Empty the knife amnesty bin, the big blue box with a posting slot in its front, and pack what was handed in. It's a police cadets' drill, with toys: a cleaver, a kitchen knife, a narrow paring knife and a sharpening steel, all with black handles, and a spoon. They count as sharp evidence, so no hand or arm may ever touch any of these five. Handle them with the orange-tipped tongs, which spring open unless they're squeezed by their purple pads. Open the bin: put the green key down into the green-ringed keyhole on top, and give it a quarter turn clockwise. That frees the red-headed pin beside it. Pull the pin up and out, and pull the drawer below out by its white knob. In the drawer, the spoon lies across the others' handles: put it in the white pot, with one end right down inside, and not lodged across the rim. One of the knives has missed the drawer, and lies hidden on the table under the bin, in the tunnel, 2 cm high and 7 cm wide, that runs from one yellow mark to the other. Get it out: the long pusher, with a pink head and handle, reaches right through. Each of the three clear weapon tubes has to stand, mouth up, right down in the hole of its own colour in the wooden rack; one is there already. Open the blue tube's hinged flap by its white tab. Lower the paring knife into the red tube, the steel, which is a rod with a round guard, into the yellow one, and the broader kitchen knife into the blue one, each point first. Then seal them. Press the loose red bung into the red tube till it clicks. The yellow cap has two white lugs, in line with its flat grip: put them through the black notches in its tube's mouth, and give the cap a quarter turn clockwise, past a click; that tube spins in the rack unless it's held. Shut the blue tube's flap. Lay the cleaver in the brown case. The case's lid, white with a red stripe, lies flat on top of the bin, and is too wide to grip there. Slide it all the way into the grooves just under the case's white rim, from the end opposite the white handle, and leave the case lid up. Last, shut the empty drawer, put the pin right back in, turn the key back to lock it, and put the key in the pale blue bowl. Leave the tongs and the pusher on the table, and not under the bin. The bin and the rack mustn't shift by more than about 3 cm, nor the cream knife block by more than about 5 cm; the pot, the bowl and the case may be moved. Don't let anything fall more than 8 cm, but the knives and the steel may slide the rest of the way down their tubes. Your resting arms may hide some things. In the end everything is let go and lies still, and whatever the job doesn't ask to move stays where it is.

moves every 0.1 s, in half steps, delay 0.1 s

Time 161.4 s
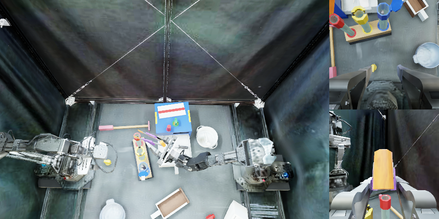C563 R485741335413485546547502588036 L434744307543590500500500600045

R548464429498476472500
R566484420498470463500
R586502426497464457500
R600516439498464454500
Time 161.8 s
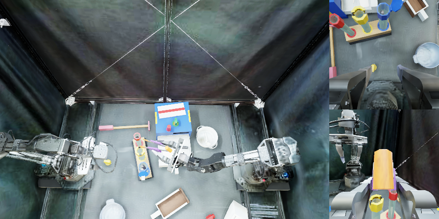C563 R493736323405503533532495594036 L434744307543590500500500600045

R606532472498470454500
R605544497497474457500
R604558541495486458500
R604570570495494456500
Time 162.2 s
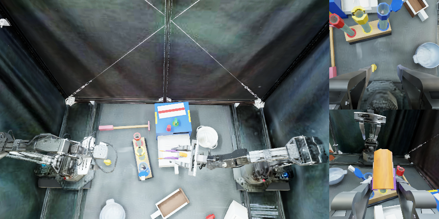C563 R509741315405526515513490599036 L434744307543590500500500600045

R594580590490502456500
R585584599484504457500
R564586589478504459500
R548580577472502465500
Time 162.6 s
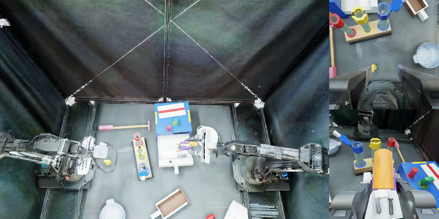C563 R528756332417554511508493599036 L434744307543590500500500600045

R525574548477498475500
R507562530483498488500
R497544517489500496500
R497536508493502499500
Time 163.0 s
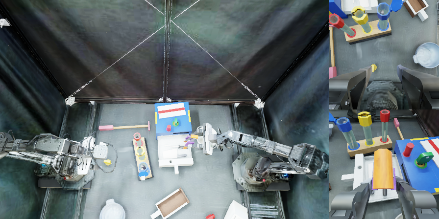C563 R533769339425566503506502600036 L434744307543590500500500600045

R501526506495504498500
R501516506
R501510506
R502510504
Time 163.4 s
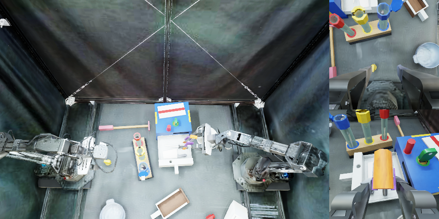C563 R533772340425566503507504600036 L434744307543590500500500600045

R502508504
R502508504
R500506504
R502504504
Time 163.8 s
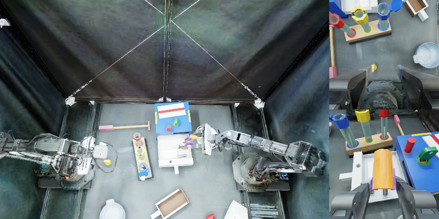C563 R533772340425566503507504600036 L434744307543590500500500600045

hold
hold
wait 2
R500510500
R500520500
